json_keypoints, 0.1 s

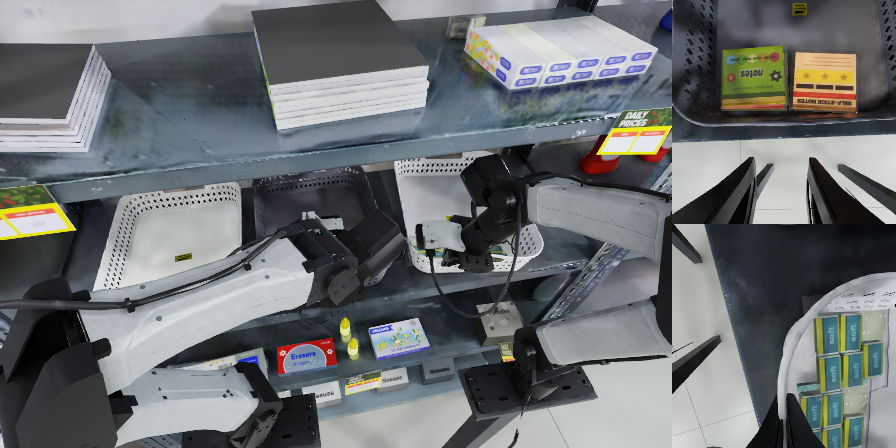R 227 -159 59, 23 25 -94, 97 -15 20, 3. L 175 89 126, 56 2 -83, 0 -100 -2, 34. Camera -176 124 662, 66 -10 -74, -16 -99 0
{"right": {"points": [198.6, -189.7, 172.0, 215.4, -157.5, 57.0, 237.9, -161.0, 61.7]}, "left": {"points": [107.4, 86.2, 224.6, 175.0, 61.8, 124.9, 175.1, 115.3, 126.2]}}

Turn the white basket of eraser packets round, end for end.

{"right": {"points": [200.9, -195.0, 179.6, 217.8, -161.5, 65.2, 237.3, -161.8, 69.8]}, "left": {"points": [107.5, 86.2, 224.5, 174.9, 61.3, 124.6, 175.0, 116.0, 126.0]}}
